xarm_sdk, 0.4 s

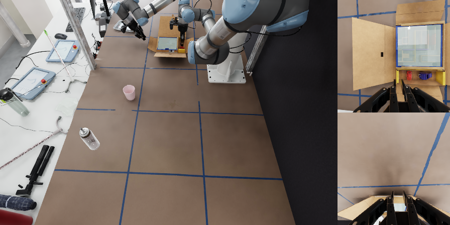R 629 -315 55, -57 1 -82, -3 -100 0, 30. L 316 -200 81, 0 9 -100, -3 -100 -9, 19. Camera 372 1111 1020, 2 -57 -82, -100 -3 -1
right.set_servo_cartesian([629.4, -314.7, 55.2, 179.7, 34.9, -1.7])
right.set_gripper_position(295)
left.set_servo_cartesian([315.5, -200.4, 81.1, -175.0, 0.2, -1.4])
left.set_gripper_position(183)

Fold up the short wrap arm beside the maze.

right.set_servo_cartesian([629.3, -314.8, 55.1, 179.7, 34.9, -1.6])
right.set_gripper_position(301)
left.set_servo_cartesian([316.9, -197.9, 98.0, -174.9, 0.2, -1.3])
left.set_gripper_position(180)
